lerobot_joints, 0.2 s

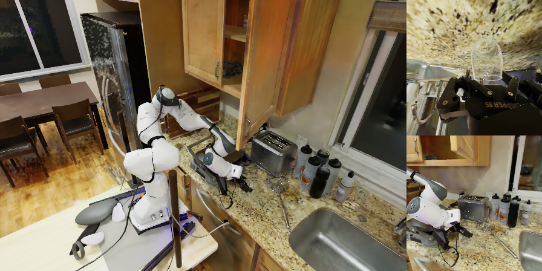R joints -113 -58 113 -147 155 143 -98, 475 -191 88, 65 -30 -70, 42 91 0, 84. Camera -319 -803 1060, 51 67 -55, 80 -60 0
{"j1.pos": -113.3, "j2.pos": -58.2, "j3.pos": 112.6, "j4.pos": -147.1, "j5.pos": 155.0, "j6.pos": 142.8, "j7.pos": -98.1, "grip.pos": 99}

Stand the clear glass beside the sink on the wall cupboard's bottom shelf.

{"j1.pos": -112.8, "j2.pos": -58.1, "j3.pos": 112.4, "j4.pos": -147.3, "j5.pos": 155.0, "j6.pos": 143.0, "j7.pos": -98.0, "grip.pos": 53}
